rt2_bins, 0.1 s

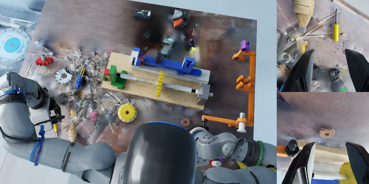R 172 -90 50, 43 17 -89, -37 93 0, 42. L 124 341 58, -18 -16 -97, -48 87 -5, 41. Camera -1 41 859, 31 6 -95, 19 -98 0

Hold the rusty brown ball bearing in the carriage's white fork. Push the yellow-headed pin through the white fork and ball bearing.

0 128 128 128 128 128 128 125 127 128 128 128 129 128 123
